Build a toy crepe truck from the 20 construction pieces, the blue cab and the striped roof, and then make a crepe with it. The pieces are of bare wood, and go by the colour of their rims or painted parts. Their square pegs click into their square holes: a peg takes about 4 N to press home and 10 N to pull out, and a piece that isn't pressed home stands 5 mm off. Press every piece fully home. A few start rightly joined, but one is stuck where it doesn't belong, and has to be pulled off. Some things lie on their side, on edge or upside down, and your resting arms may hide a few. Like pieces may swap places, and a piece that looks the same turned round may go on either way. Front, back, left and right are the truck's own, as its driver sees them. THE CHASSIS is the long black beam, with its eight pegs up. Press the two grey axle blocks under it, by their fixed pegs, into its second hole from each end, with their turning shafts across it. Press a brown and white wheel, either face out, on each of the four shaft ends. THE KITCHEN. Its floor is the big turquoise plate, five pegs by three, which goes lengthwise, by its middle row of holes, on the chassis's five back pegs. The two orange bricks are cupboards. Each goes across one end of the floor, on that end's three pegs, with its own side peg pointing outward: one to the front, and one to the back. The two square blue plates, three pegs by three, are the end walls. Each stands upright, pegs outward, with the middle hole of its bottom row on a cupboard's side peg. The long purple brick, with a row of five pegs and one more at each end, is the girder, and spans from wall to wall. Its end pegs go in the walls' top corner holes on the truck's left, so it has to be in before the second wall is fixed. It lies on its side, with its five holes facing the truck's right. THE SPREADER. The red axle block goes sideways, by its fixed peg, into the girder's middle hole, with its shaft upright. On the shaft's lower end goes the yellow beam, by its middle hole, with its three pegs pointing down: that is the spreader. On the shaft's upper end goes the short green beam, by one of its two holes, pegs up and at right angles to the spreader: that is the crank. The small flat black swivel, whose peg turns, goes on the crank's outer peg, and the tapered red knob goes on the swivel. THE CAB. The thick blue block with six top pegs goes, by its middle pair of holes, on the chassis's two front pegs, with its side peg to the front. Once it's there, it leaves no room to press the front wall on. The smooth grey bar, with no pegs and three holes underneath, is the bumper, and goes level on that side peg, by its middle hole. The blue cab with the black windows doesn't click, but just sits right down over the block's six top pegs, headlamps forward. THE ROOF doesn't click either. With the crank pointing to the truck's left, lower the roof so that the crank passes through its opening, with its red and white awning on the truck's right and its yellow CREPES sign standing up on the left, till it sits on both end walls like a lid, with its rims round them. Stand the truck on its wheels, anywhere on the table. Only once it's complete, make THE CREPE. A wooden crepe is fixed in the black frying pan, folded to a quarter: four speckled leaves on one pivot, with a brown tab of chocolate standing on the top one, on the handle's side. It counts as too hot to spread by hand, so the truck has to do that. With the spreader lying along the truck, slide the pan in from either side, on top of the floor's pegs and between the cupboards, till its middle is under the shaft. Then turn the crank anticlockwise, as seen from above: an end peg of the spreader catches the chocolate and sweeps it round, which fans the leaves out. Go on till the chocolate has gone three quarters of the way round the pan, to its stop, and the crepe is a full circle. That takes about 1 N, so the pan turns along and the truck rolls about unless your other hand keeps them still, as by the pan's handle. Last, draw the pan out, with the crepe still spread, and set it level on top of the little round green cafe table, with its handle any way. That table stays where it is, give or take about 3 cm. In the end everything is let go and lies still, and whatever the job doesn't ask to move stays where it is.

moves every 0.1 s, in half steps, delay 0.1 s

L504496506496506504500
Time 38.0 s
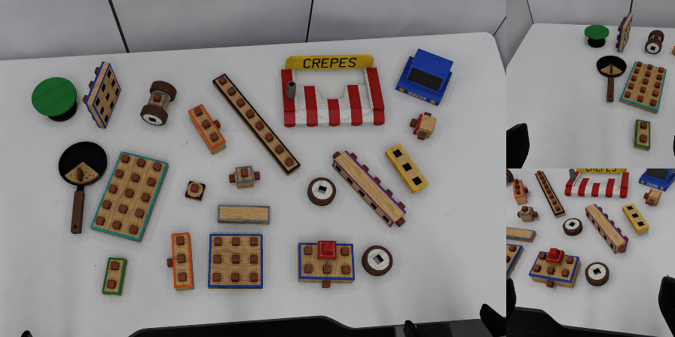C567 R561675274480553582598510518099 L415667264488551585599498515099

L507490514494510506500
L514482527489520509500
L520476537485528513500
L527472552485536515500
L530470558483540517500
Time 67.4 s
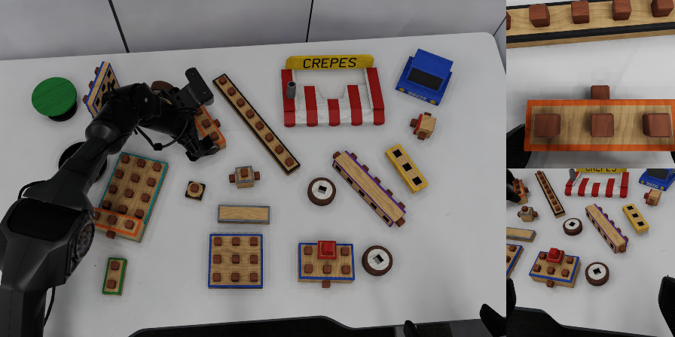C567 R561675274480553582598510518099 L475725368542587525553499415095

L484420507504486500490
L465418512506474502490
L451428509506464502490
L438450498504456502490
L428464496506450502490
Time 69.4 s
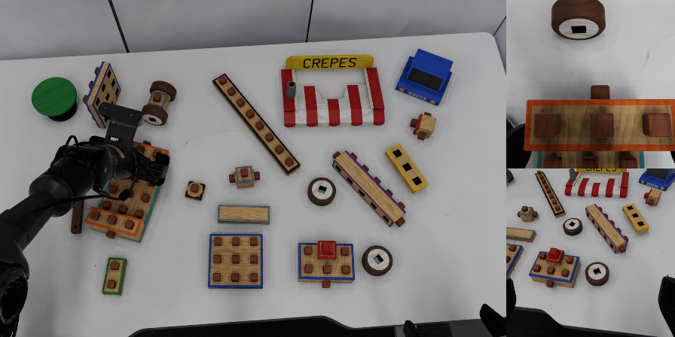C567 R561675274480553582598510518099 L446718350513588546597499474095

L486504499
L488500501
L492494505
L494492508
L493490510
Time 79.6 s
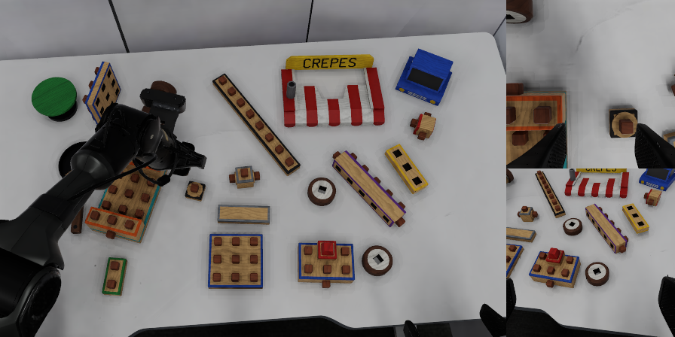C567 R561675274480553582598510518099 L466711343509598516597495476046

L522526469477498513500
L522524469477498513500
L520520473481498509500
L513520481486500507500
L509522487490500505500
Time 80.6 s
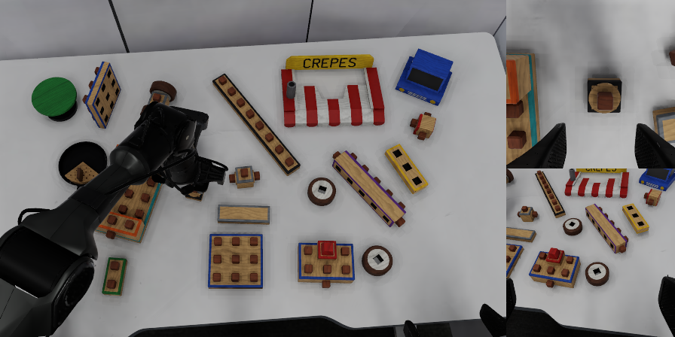C567 R561675274480553582598510518099 L470718337500600501598500478046

L506512496
L504510498
L504508498
L504508498
L504508498
L502506498
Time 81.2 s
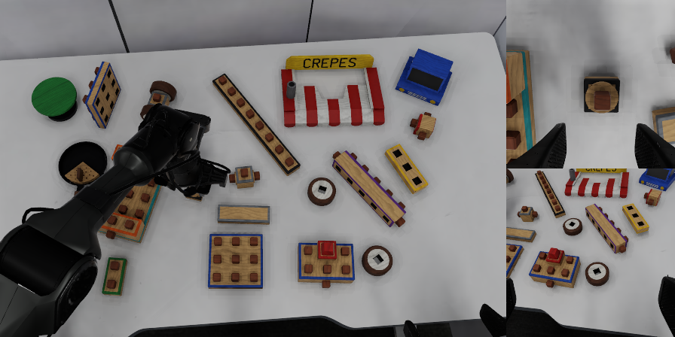C567 R561675274480553582598510518099 L470719336500600500598500478046

hold
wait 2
L500510500
L500522498
L500530496498502500500
L500536494
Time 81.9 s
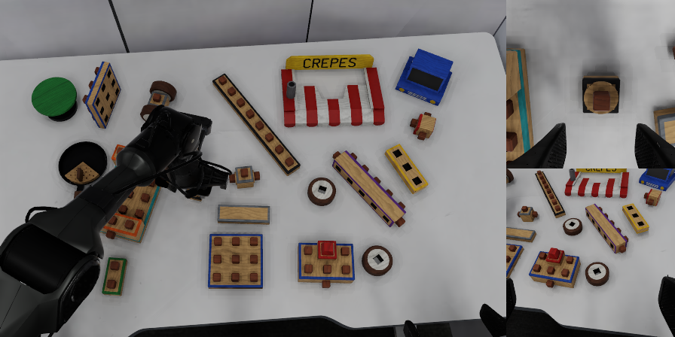C567 R561675274480553582598510518099 L470722335499600498597501478046

L502536498
L502532500
L502528500
L502518500
L502518500
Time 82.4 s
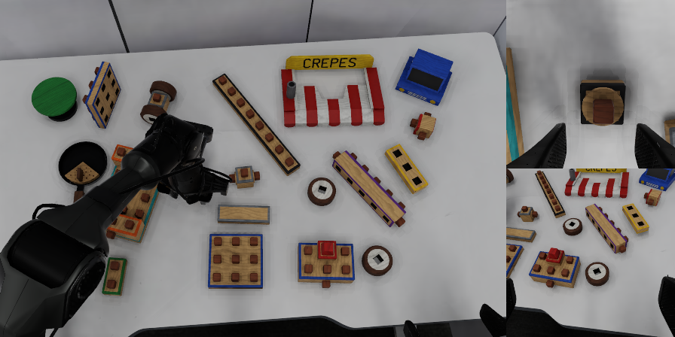C567 R561675274480553582598510518099 L470726335498600498597501478046

L500518500
L500518500
L500520500
L500520500
L500514500
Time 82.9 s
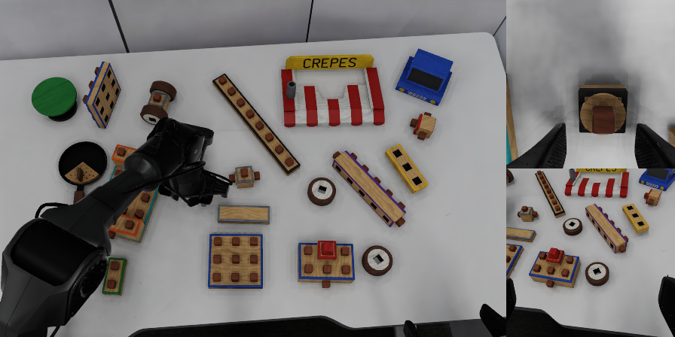C567 R561675274480553582598510518099 L470729335498600498597501478046

L500510500
L500506500
L500504500
L500506500500500498460
L500506500500500498460
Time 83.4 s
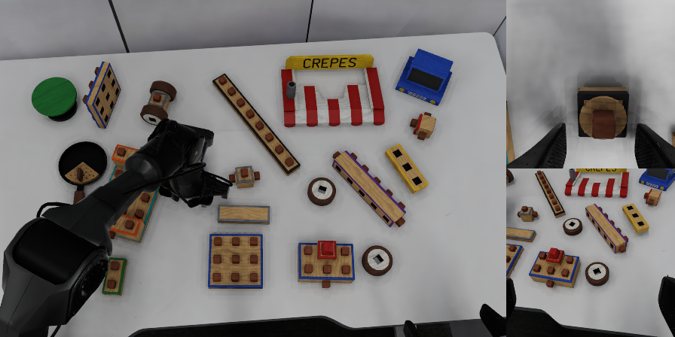C567 R561675274480553582598510518099 L470730335498600498597501478031

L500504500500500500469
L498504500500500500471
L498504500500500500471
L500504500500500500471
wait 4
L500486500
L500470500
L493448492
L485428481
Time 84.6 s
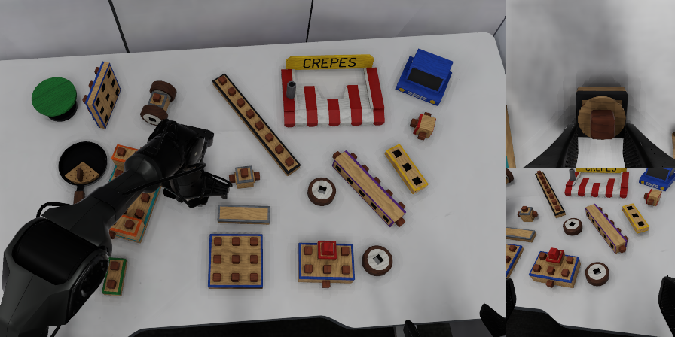C567 R561675274480553582598510518099 L470729335499600498597501477030

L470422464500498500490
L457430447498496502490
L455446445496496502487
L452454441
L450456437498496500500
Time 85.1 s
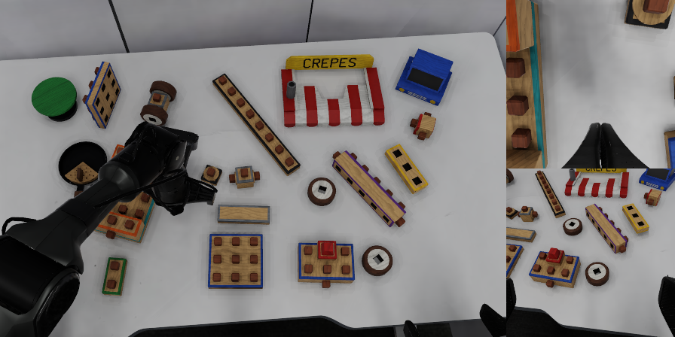C567 R561675274480553582598510518099 L461718324498600496598502479000

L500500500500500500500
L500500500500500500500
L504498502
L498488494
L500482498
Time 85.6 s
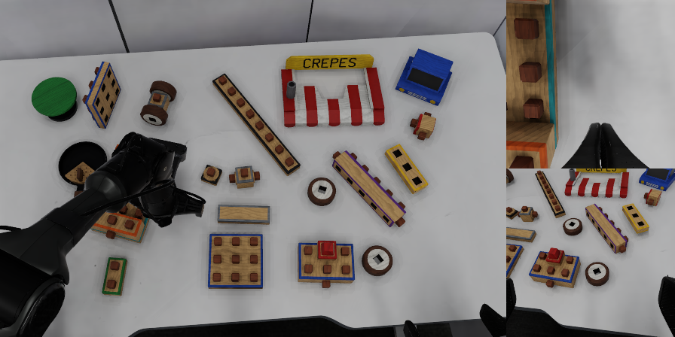C567 R561675274480553582598510518099 L460720322497600495598502480000

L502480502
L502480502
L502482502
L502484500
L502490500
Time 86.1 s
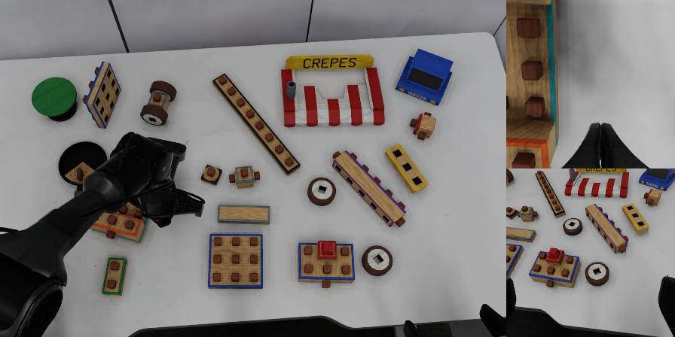C567 R561675274480553582598510518099 L460718323498600496598502480000

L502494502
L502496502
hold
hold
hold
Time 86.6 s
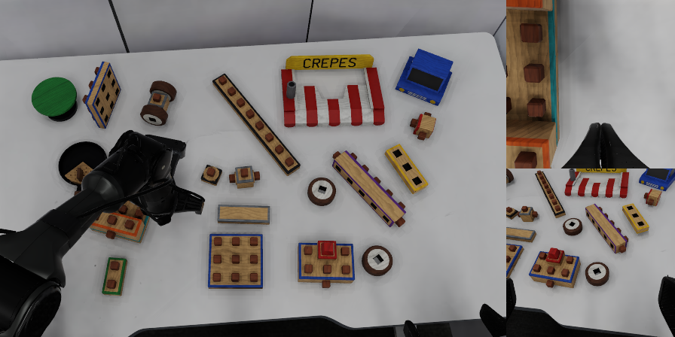C567 R561675274480553582598510518099 L460717323498600497598501480000

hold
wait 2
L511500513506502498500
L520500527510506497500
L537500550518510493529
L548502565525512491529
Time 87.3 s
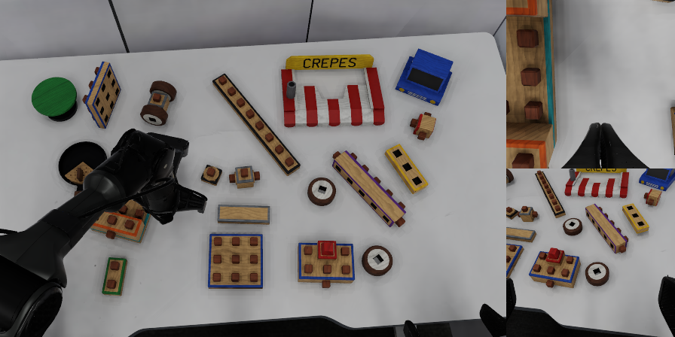C567 R561675274480553582598510518099 L464716327500600502597500476018

L539506552520510495519
L537504548520510495515
L535504546518510495513
L535502548518510495507
L531504544518508495500
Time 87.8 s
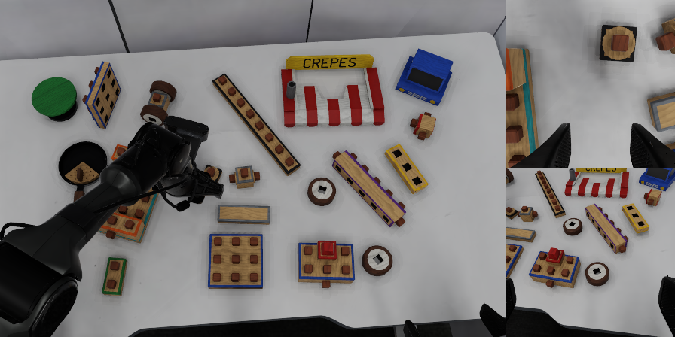C567 R561675274480553582598510518099 L472715336505599514595499470041

L524504536514506497500
L518510527512506499500
L515514523508504498500
L513516521508504498500
L513516521506504498500
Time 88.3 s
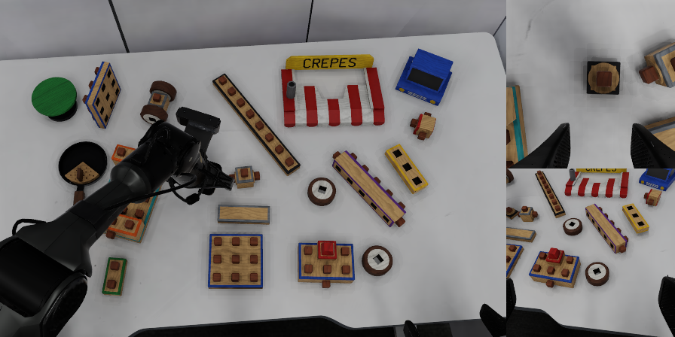C567 R561675274480553582598510518099 L475716339507598519594500467041

L513516521506502498500
L513516521508502498500
L511514517506502498500
L507510512
L503508510
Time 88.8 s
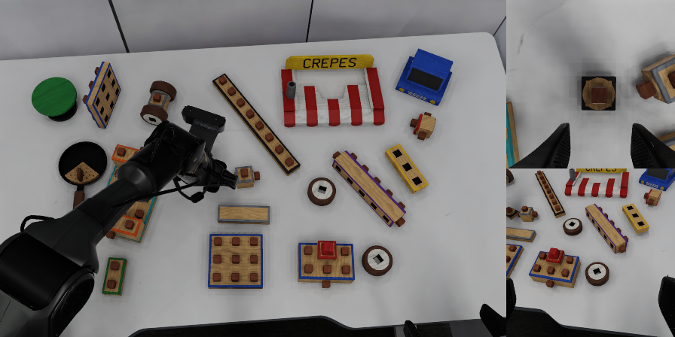C567 R561675274480553582598510518099 L477718342508597521594500466041

L502506508
L502506508
L502506506
L500504504
hold
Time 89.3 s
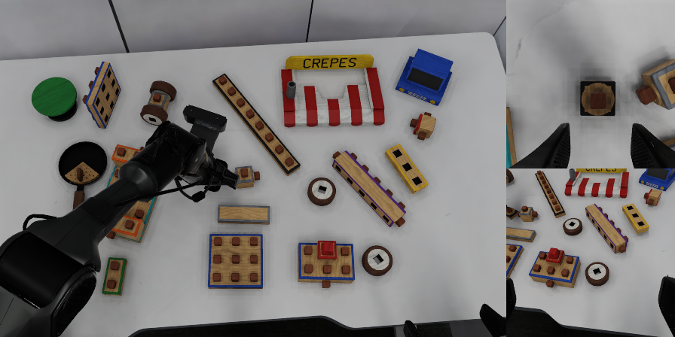C567 R561675274480553582598510518099 L477719342508597522594500466041

hold
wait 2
L500516506
L501530510
L502526508
L499526510
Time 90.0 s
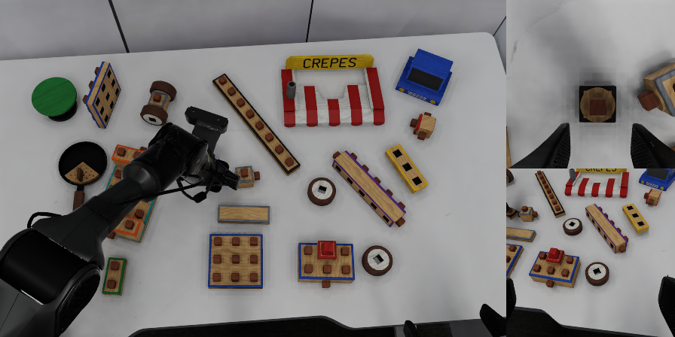C567 R561675274480553582598510518099 L478723343508597522594500465041

L499522512502500500500
L499522512
L497516510
L498512508
L500512508
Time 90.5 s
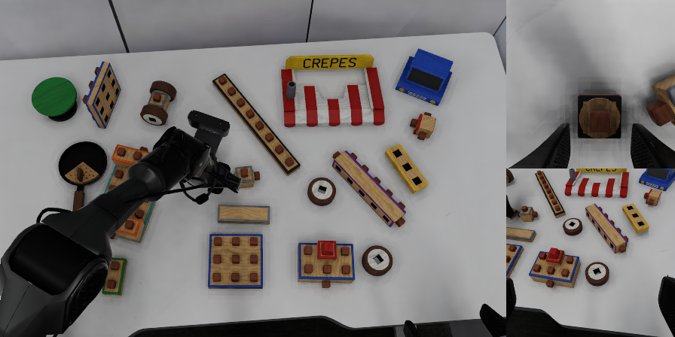C567 R561675274480553582598510518099 L478727345508597523594500465041

L500512508
L500514508
L498514508
L498508506
L498502506
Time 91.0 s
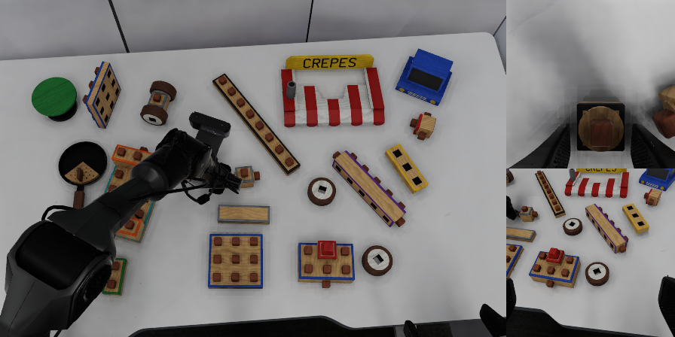C567 R561675274480553582598510518099 L478730345508597523594500465041

L498500504
L498498504
L496500502502500500460
L496500502502500500460
L498500502500500500471
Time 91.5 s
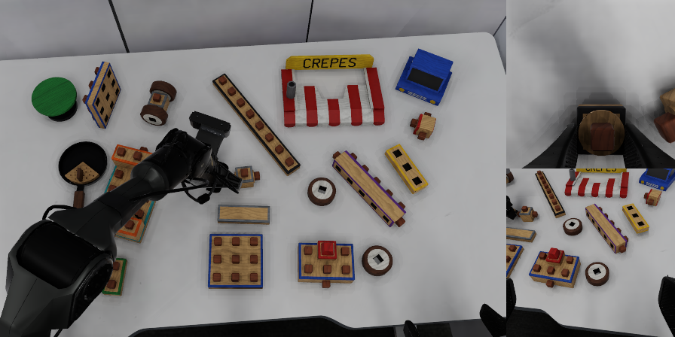C567 R561675274480553582598510518099 L478730346508597524594500465030

L496500498500500500471
L498500496500500500471
L498502496
hold
hold
